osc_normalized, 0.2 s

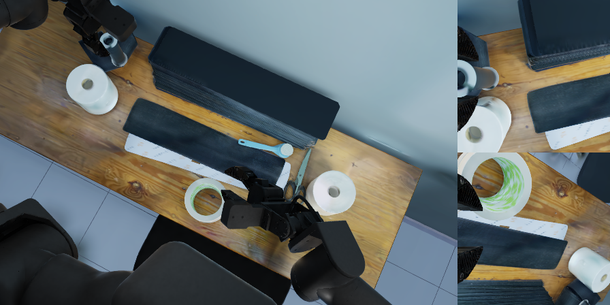R 272 59 142, 14 67 -73, 89 23 39, 41. L 435 447 207, -2 -8 -100, -98 18 1, 39. Camera 161 6 1133, 17 9 -98, 44 -90 0

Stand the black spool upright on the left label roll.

[0.042, -0.104, -0.012, 0.185, -0.059, -0.131, 0.21, -0.147, 0.071, 0.078, 0.000, 0.000, 0.000, 1.00]
